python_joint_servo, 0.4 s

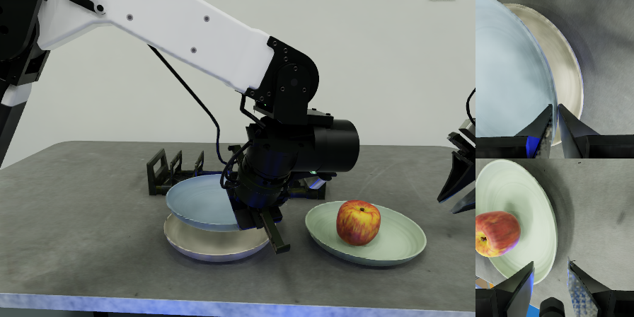R joints -28 107 79 -79 -35 -31, 294 -354 83, 4 61 -79, -5 -79 -61, 27. L joints -71 119 93 -70 -32 -10, 212 -18 74, 47 24 -85, -76 -39 -52, 5. Camera -224 -51 326, 94 8 -32, 9 -100 0
right.servo_j([-0.495, 1.875, 1.385, -1.373, -0.613, -0.549])
right.gripper.move(0.027)
left.servo_j([-1.240, 2.079, 1.629, -1.214, -0.564, -0.173])
left.gripper.move(0.005)

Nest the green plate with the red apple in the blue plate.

right.servo_j([-0.430, 1.865, 1.225, -1.170, -0.625, -0.450])
left.servo_j([-1.240, 2.071, 1.535, -1.129, -0.565, -0.174])
left.gripper.move(0.000)
